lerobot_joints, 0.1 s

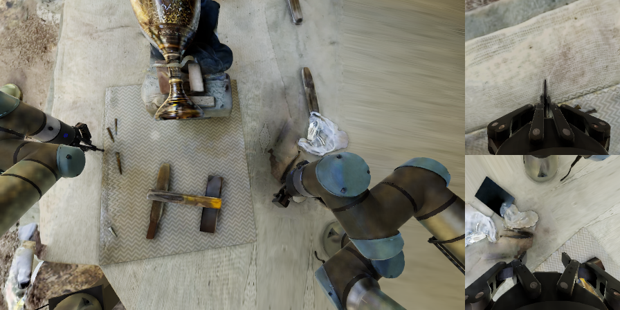R joints 110 -111 128 -108 -91 -19, 261 -242 182, 0 0 -100, -64 77 0, 80. L joints 71 -66 108 -130 -101 100, 550 369 27, -9 -17 -98, 88 -47 0, 8. Camera 267 -7 820, 18 -15 -97, -22 -97 11
{"right_j1.pos": 109.6, "right_j2.pos": -110.9, "right_j3.pos": 127.9, "right_j4.pos": -107.8, "right_j5.pos": -90.7, "right_j6.pos": -19.5, "right_grip.pos": 91, "left_j1.pos": 70.9, "left_j2.pos": -65.9, "left_j3.pos": 107.5, "left_j4.pos": -129.9, "left_j5.pos": -101.4, "left_j6.pos": 99.6, "left_grip.pos": 9}

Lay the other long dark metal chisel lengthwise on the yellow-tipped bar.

{"right_j1.pos": 109.6, "right_j2.pos": -110.9, "right_j3.pos": 127.9, "right_j4.pos": -107.8, "right_j5.pos": -90.7, "right_j6.pos": -19.5, "right_grip.pos": 92, "left_j1.pos": 71.0, "left_j2.pos": -68.8, "left_j3.pos": 109.4, "left_j4.pos": -132.0, "left_j5.pos": -101.5, "left_j6.pos": 99.7, "left_grip.pos": 0}
